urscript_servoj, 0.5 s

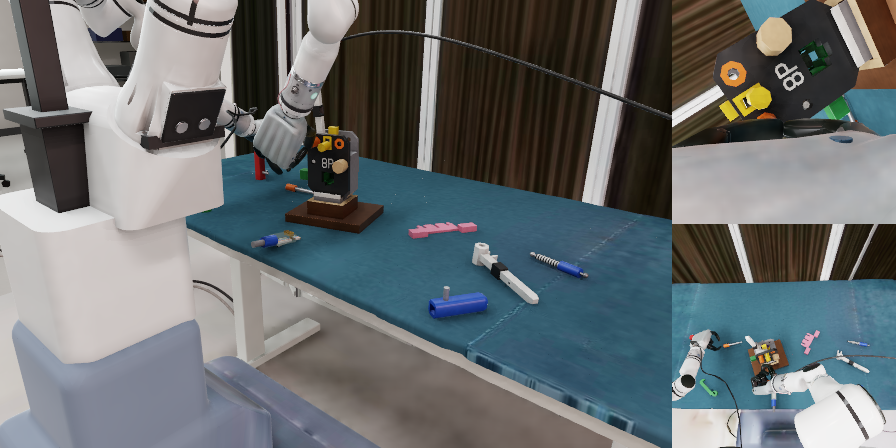R joints 128 -82 -38 -93 -85 39 -78, 392 63 162, 91 14 -39, -41 41 -81, 0, tips -6 103 109, -25 105 143, -24 69 86, -40 74 73, -55 78 62. L joints -52 -84 -12 -65 18 35 23, 536 294 49, 10 -43 -90, 97 24 0, 28, tips -12 95 120, 3 121 150, 10 72 83, 28 75 80, 45 79 71. Camera -314 -648 377, 70 63 -35, 67 -74 0
servoj([2.2348, -1.4306, -0.6548, -1.6290, -1.4779, 0.6889, -1.3561]) # right
rq_move(255) # right
set_thumb([-0.006, 0.103, 0.109]) # right
set_index([-0.025, 0.105, 0.143]) # right
set_middle([-0.024, 0.069, 0.086]) # right
set_ring([-0.040, 0.074, 0.073]) # right
set_little([-0.055, 0.078, 0.062]) # right
servoj([-0.9027, -1.4663, -0.2087, -1.1369, 0.3130, 0.6072, 0.4033]) # left
rq_move(187) # left
set_thumb([-0.012, 0.095, 0.120]) # left
set_index([0.003, 0.121, 0.150]) # left
set_middle([0.010, 0.072, 0.083]) # left
set_ring([0.028, 0.075, 0.080]) # left
set_little([0.045, 0.079, 0.071]) # left

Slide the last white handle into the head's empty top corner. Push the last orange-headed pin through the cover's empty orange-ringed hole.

servoj([2.0756, -1.3862, -0.6194, -1.8054, -1.2243, 0.8132, -1.5924]) # right
rq_move(249) # right
set_thumb([-0.007, 0.102, 0.110]) # right
set_index([-0.025, 0.107, 0.144]) # right
rq_move(170) # left
